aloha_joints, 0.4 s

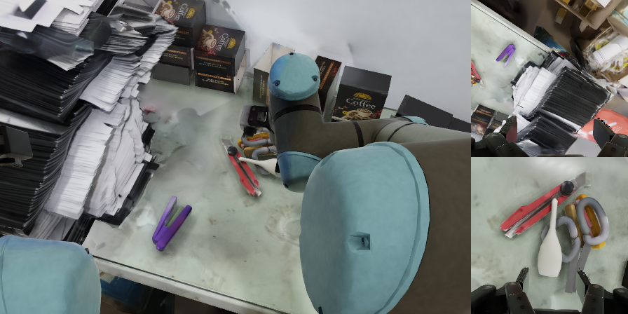R joints 79 -79 123 -149 -95 108, 535 -198 83, 24 -13 -96, 85 -46 27, 57. L joints 72 -128 111 -104 -83 -16, 373 262 441, 51 -3 -86, 1 100 -3, 88. Camera -22 74 893, 58 -17 -80, -28 -96 0
[1.249, -2.228, 1.938, -1.817, -1.442, -0.278, 1.00, 1.385, -1.376, 2.151, -2.601, -1.658, 1.882, 0.66]

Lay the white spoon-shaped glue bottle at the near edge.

[1.249, -2.228, 1.938, -1.817, -1.442, -0.278, 1.00, 1.389, -1.325, 2.207, -2.760, -1.675, 1.893, 0.65]
